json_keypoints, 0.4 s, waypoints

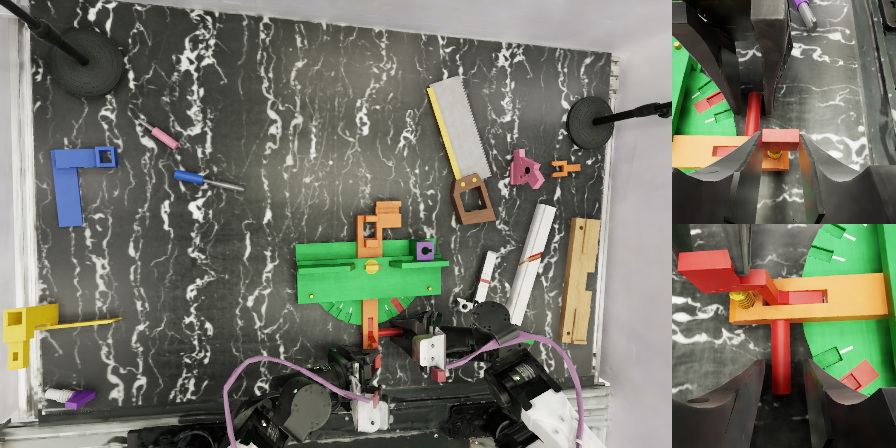R 204 -72 20, -5 86 -50, 100 1 -7, 31. L 170 -13 75, 4 -96 -26, -100 -5 1, 25. Camera 458 179 723, -6 -18 -98, 2 -98 18
{"right": {"points": [210.1, -175.9, 80.5, 179.1, -72.5, 22.2, 229.7, -71.8, 18.7]}, "left": {"points": [165.5, 102.9, 106.3, 148.0, -14.0, 75.4, 192.9, -11.9, 75.0]}}

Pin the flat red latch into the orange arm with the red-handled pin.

{"right": {"points": [209.3, -199.4, 106.5, 177.8, -96.3, 48.1, 228.5, -95.5, 44.2]}, "left": {"points": [165.7, 103.2, 105.0, 160.4, -13.4, 75.3, 180.4, -12.5, 75.1]}}
